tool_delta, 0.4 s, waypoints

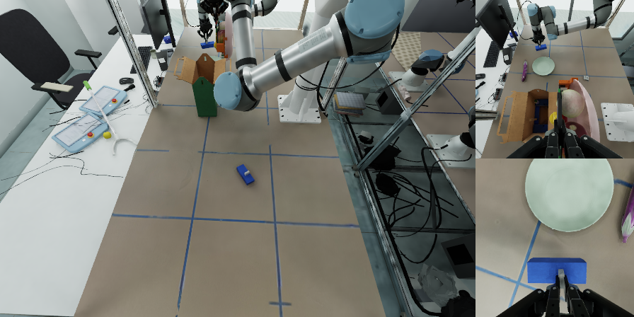R -258 876 1803, -1 100 5, -95 0 -32, 10. L -100 432 1112, 0 89 46, 100 0 0, 8. Camera 996, 1 83 57, 100 -1 0

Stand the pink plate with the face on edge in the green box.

R500500500500500500490 L502465508500499499492
